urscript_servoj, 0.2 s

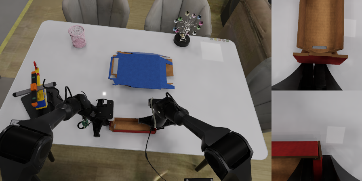R joints 32 110 -69 -1 50 37, 291 -101 20, 0 -1 -100, 1 -100 1, 9. L joints -16 109 -58 -38 45 100, 296 116 29, 4 -45 -89, -100 -1 -4, 0. Camera 6 47 814, 51 -6 -86, 3 -100 9
servoj([0.5592, 1.9145, -1.2084, -0.0129, 0.8658, 0.6423]) # right
rq_move(229) # right
servoj([-0.2868, 1.8940, -1.0081, -0.6671, 0.7899, 1.7409]) # left
rq_move(255) # left

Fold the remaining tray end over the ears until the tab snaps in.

rq_move(246) # right
servoj([-0.3232, 1.9058, -1.0273, -0.6792, 0.8089, 1.6900]) # left
